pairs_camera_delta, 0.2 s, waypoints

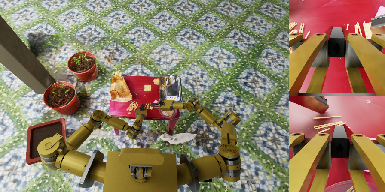R 70 82 1433, -68 2 73, 44 -78 43, 0. L -8 87 1428, 10 -30 95, 99 15 -6, 0. Camera 1323, 2 -47 -88

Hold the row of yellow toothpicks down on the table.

R: position x=-2 y=+0 z=+0 rotation rx=-0.1 ry=-0.1 rz=-0.5 grip=+1 | L: position x=+0 y=+0 z=+0 rotation rx=-0.4 ry=+0.1 rz=-0.2
